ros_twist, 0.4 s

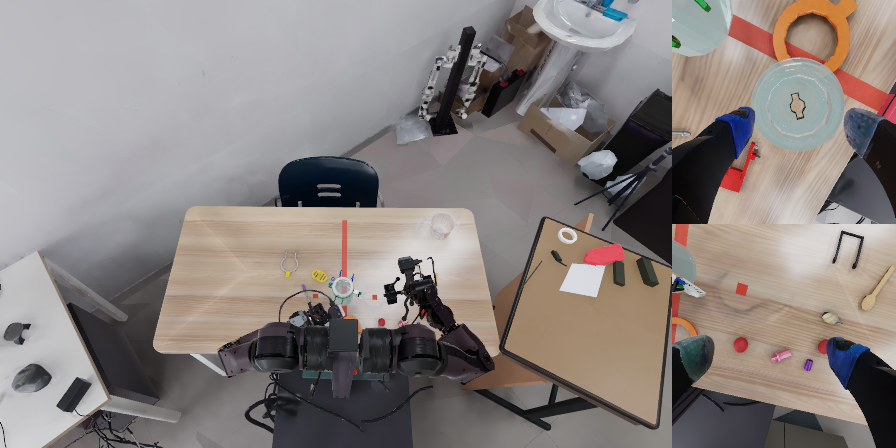R 258 -188 183, 40 11 -91, 25 -97 0, 81. L 165 44 57, 21 -44 -87, -90 -44 0, 65. Camera -195 22 1337, 51 1 -86, 2 -100 0

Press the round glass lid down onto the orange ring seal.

right_twist: {linear: {x: 0.000, y: 0.000, z: 0.000}, angular: {x: 0.00, y: 0.00, z: 0.00}}
right_gripper: {position: 0.081}
left_twist: {linear: {x: -0.015, y: -0.026, z: -0.001}, angular: {x: -0.01, y: 0.01, z: -0.06}}
left_gripper: {position: 0.024}
